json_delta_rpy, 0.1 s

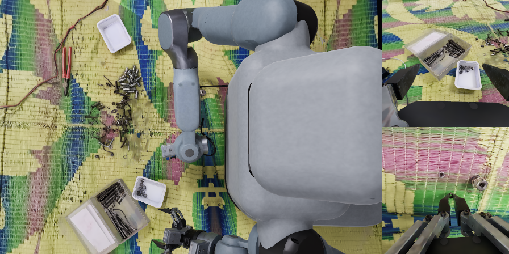R 180 26 22, 0 0 -100, 14 -99 0, 8. L 292 282 223, 79 -14 -59, -18 -98 -1, 101. Camera 174 20 1358, 0 -6 -100, -100 0 0

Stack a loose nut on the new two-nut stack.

{"right": {"position": {"x": -5.2, "y": -10.1, "z": 4.1}, "rotation": {"roll": 0.0, "pitch": 0.1, "yaw": -0.3}, "grip": 0.00}}
